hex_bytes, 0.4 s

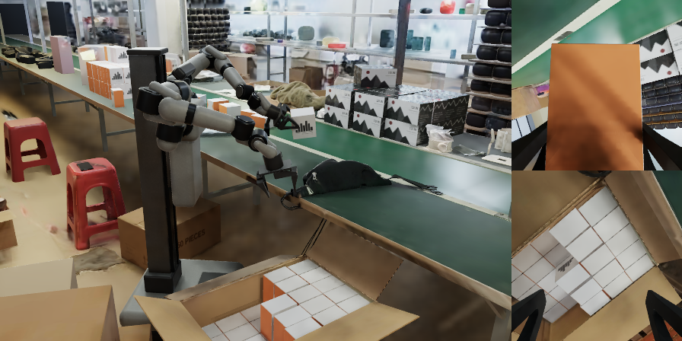R 82 556 1331, 25 96 8, 97 -24 -7, 83. L 167 457 1840, 89 43 15, -2 -30 95, 62. Camera 1092, 0 34 94, 100 0 0

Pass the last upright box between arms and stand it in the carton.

9A28BD6817AA86365710573F68E7A190E78D8F8C3A
